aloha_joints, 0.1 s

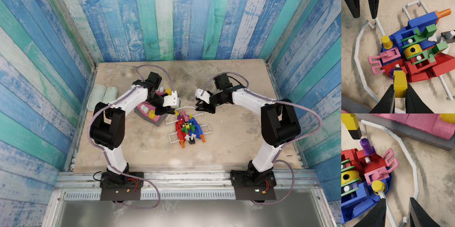R joints 21 102 66 -28 -36 -52, 344 -68 91, 13 67 -73, 99 -16 3, 24. L joints -23 103 76 -49 39 70, 304 60 115, -7 -65 -76, -99 12 -1, 12. Camera -176 59 924, 50 1 -86, -1 -100 -2
[-0.409, 1.795, 1.325, -0.850, 0.681, 1.213, 0.13, 0.367, 1.779, 1.161, -0.483, -0.624, -0.909, 0.27]

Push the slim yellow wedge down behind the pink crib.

[-0.407, 1.800, 1.327, -0.855, 0.671, 1.213, 0.00, 0.384, 1.826, 1.151, -0.443, -0.673, -0.916, 0.26]
